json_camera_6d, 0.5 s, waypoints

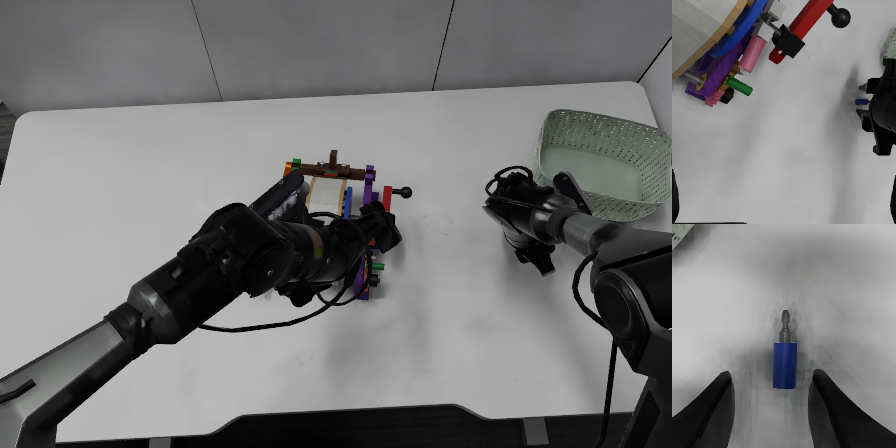R 313 28 905, 40 26 88, 34 85 -40, 34. L 24 38 672, 46 7 88, 76 -54 -36, 99. Camera 861, -2 -43 -90
{"right": {"position": [0.313, 0.028, 0.905], "rotation": [0.853, -0.460, -0.248, 0.341, 0.850, -0.402], "gripper": 0.034}, "left": {"position": [0.024, 0.038, 0.672], "rotation": [-0.451, -0.839, 0.304, 0.763, -0.539, -0.356], "gripper": 0.099}}

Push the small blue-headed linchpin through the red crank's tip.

{"right": {"position": [0.321, 0.036, 0.916], "rotation": [0.854, -0.457, -0.247, 0.333, 0.847, -0.415], "gripper": 0.034}, "left": {"position": [0.024, 0.038, 0.672], "rotation": [-0.451, -0.839, 0.304, 0.763, -0.539, -0.356], "gripper": 0.100}}
